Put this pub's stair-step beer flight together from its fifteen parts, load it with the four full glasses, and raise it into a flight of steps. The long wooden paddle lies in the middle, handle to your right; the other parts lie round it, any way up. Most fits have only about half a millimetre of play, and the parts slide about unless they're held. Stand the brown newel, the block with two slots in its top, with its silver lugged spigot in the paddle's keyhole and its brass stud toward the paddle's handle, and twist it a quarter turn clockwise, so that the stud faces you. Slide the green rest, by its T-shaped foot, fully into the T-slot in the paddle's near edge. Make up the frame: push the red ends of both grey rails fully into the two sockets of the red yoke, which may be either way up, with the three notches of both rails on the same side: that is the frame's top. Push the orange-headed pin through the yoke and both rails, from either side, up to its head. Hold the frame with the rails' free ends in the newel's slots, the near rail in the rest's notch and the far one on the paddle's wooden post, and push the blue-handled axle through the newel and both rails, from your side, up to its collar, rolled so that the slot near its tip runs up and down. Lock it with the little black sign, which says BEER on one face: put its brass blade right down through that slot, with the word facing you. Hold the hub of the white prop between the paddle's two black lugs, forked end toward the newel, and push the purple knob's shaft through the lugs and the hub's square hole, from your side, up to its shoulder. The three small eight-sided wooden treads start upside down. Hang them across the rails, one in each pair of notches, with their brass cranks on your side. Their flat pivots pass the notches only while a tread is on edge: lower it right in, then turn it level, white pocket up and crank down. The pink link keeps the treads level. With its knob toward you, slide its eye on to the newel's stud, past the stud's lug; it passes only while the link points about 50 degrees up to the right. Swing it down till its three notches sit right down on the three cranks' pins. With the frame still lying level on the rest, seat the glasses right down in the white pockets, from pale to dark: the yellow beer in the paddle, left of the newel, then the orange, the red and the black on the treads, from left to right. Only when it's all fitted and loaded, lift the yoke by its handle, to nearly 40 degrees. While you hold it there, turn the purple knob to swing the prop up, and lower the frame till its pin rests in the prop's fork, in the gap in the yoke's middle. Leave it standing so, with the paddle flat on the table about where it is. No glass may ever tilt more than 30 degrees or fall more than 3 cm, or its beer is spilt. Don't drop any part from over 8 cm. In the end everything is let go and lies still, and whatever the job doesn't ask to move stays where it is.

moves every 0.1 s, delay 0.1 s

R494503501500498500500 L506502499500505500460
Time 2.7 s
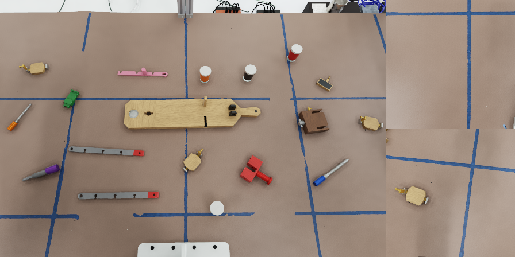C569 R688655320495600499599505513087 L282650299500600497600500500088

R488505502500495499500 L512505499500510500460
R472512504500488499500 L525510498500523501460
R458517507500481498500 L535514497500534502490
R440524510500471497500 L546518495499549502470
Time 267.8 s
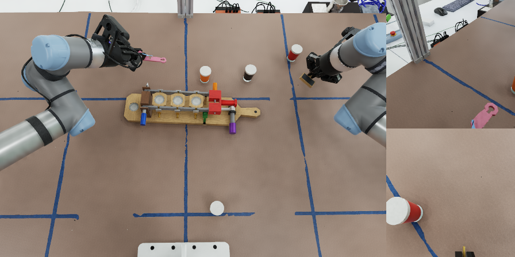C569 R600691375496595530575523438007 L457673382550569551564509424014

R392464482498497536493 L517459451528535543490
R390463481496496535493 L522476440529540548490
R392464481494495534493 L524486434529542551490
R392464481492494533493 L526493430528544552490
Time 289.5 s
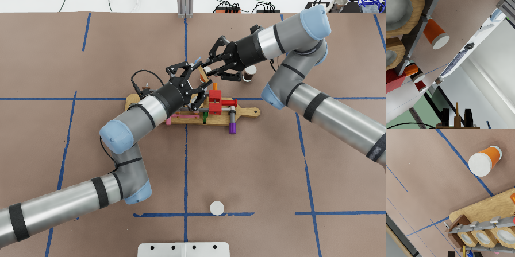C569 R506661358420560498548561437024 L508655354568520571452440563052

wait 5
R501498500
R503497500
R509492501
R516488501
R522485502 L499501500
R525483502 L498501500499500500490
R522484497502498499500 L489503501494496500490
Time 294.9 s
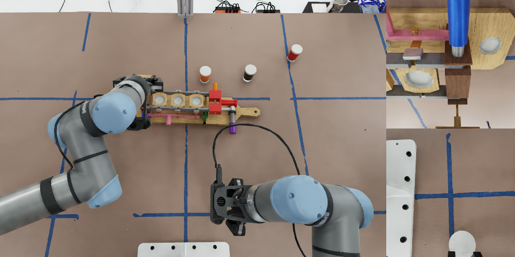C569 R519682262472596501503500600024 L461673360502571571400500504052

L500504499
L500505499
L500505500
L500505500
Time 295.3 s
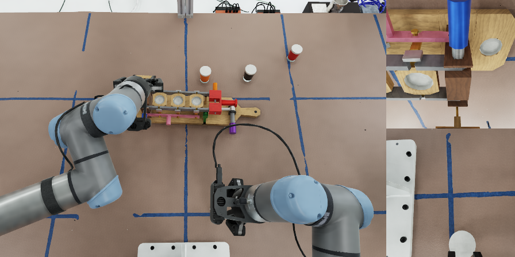C569 R519682262472596501503500600024 L461674360502571571400500504052

L500505500
L500504499
L500504499
L500504499
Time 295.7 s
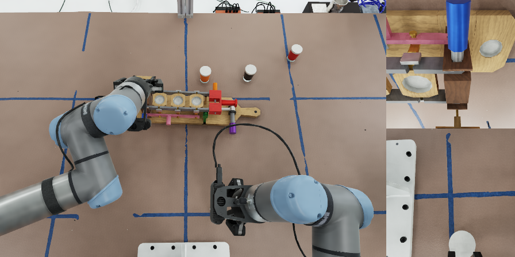C569 R519682262472596501503500600024 L461675360502571571400500504052

L500505499
L500505500
L500505500
L500505500
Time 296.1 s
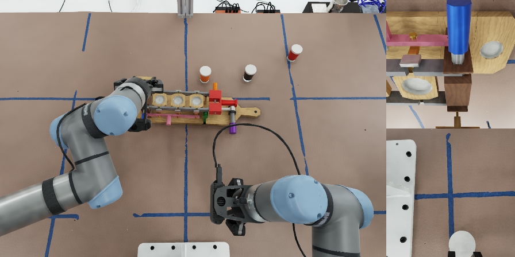C569 R519682262472596501503500600024 L461675360502571571400500504052

L500505499
L501505499
L501505499
L501505499
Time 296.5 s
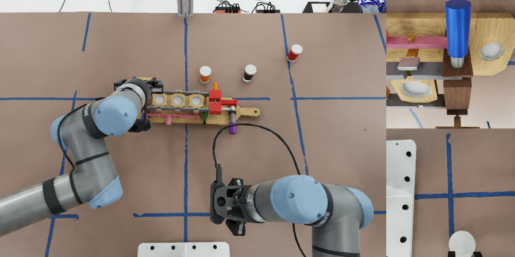C569 R519682262472596501503500600024 L460676360502571571400500504052

L501505500
L501505500
L501504500
L501504500
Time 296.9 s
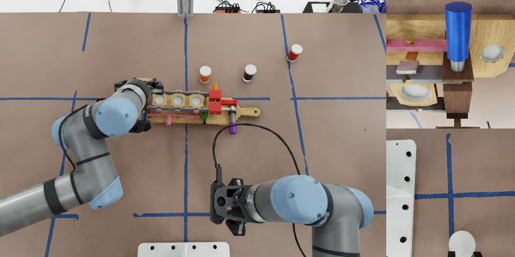C569 R519682262472596501503500600024 L460677360502571571400500504052

L501503499
L501503499
L501503499
L500503499
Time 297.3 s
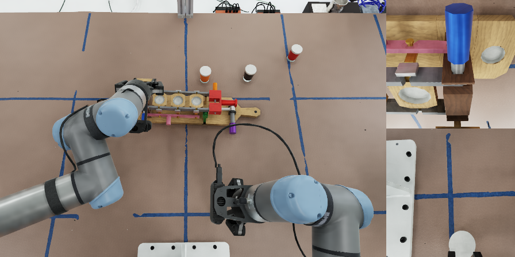C569 R519682262472596501503500600024 L461678360502571571400500504052

L500503499
L500503500
L500502500
L500502500
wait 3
L501501499
hold
L500501498
L500501498500499500490
L499501496
L499501494500498500490
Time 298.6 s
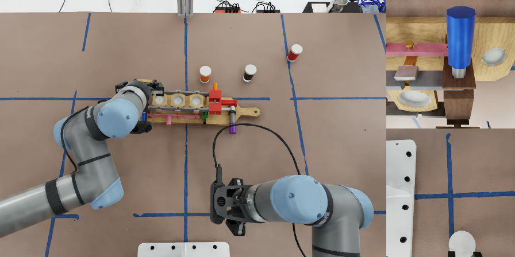C569 R519682262472596501503500600024 L461679360502571571400500503052

L498500491500497500490
L498500489500496500490
L497500489500496500490
L497501489500496500490
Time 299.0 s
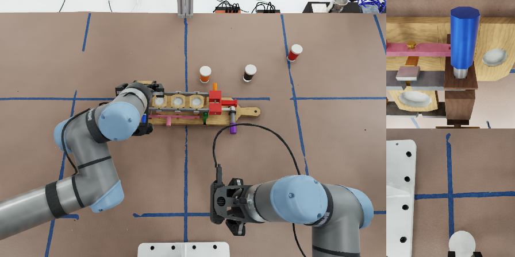C569 R519682262472596501503500600024 L461679358501570571400500501052

L498501490500497500490
L498501490500497500490
L498501492
L498501493
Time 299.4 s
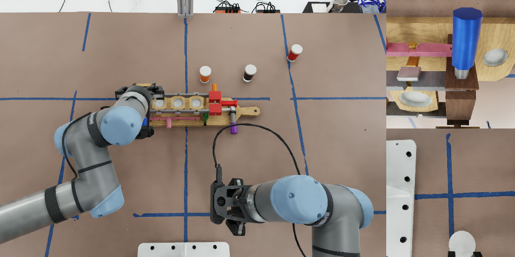C569 R519682262472596501503500600024 L460679355499570571400500498052

L498500495
L499500497
L499501498
hold
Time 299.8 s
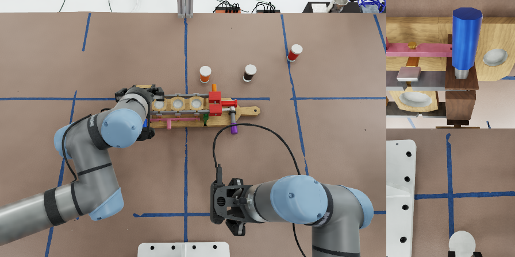C569 R519682262472596501503500600024 L460679355498570571400500497052

hold
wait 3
R500500500500500500540
R500500500500500500540
R500500500500500500540
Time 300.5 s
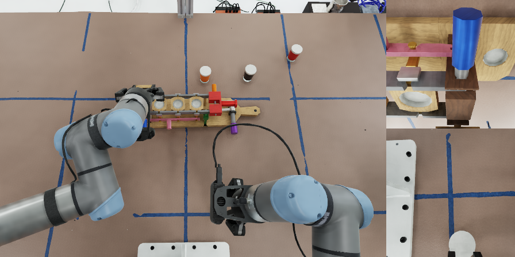C569 R519682262472596501503500600024 L460679355498570571400500497052

R500500500500500500540
R500500500500500500527
R500500500500500500512
hold
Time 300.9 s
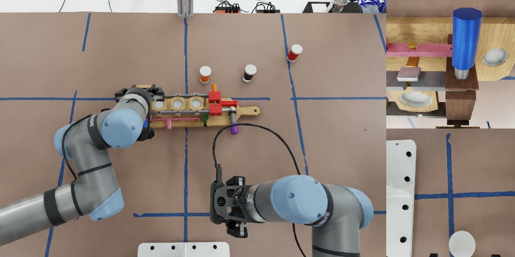C569 R519682262472596501503500600064 L460679355498570571400500497052

hold
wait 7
R498507500
R496513500
R493524501
